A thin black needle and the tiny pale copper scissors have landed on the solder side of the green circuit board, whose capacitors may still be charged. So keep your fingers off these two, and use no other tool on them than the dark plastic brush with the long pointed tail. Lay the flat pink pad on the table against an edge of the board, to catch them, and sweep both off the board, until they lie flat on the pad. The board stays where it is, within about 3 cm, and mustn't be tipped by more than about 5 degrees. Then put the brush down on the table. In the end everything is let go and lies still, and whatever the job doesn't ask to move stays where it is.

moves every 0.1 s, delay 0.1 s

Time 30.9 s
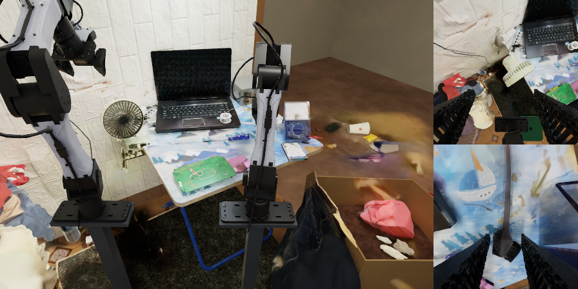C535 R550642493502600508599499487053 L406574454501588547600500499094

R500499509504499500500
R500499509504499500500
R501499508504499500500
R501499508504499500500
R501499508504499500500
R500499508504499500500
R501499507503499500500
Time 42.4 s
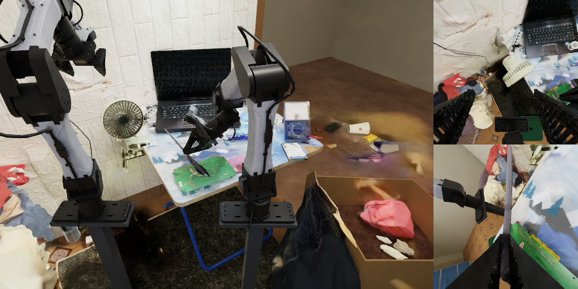C535 R477630431422557474527568569012 L406574454501588547600500499094

R499497500
R499497500
R499497500
R501501501
R503505503
R505509504500500500490
R506512504
R507514504
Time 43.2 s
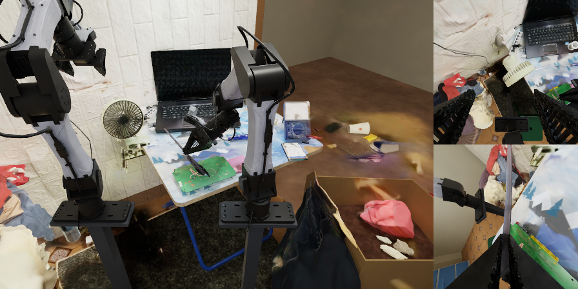C535 R477631431422557474525567570012 L406574454501588547600500499094

R507512505
R507511505499501499490
R507511505
R507512505
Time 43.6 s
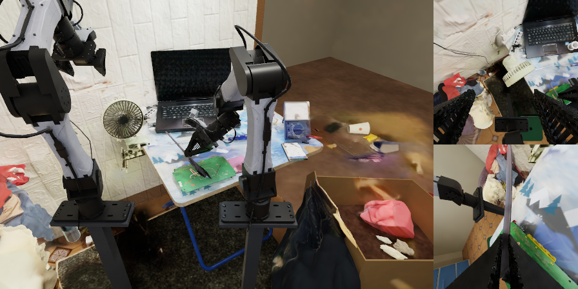C535 R478634432422557473525568569012 L406574454501588547600500499094

R507511505
R507511504
R506511504501499497490
R506511503501499497490
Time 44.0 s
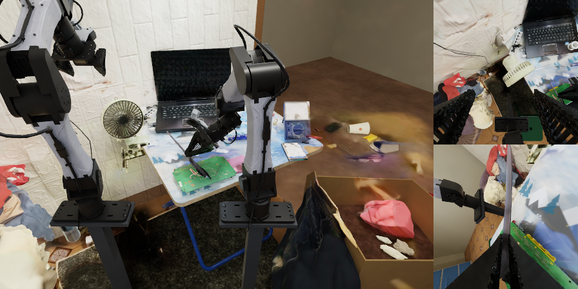C535 R478634432421555473525570567012 L406574454501588547600500499094

R506511503501499497490
R507510503501499496490
R507510503502499496490
R507510503502499496490
R507510504502499496490
R507510504502499496490
R507510504502499496490
R507510503502499496490
R507510503502499496490
R506510503502499496490
R506510503502499496490
R510510505501499496490
R513509507501499496490
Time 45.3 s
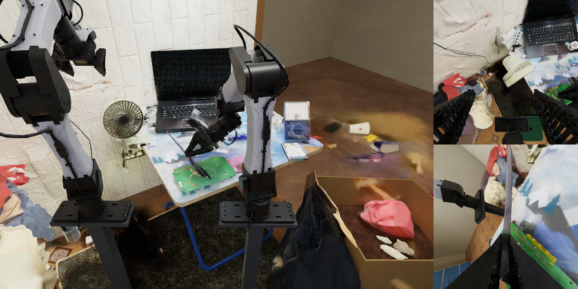C535 R478634432420554473525571566012 L406574454501588547600500499094

R518509510501499495490
R521509511503498495490
R525509513504498494490
R526509512503497494490
